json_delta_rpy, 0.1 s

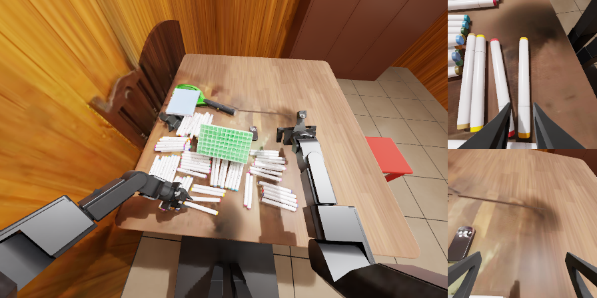R 612 -277 144, 85 -11 -51, -4 -99 15, 99. L 317 163 33, -20 -68 -71, -96 28 0, 27. Base. Camera 220 23 646, 50 0 -87, 0 -100 0

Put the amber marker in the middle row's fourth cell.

{"left": {"position": {"x": -0.2, "y": -0.9, "z": 1.3}, "rotation": {"roll": -0.2, "pitch": 0.0, "yaw": 0.0}}}
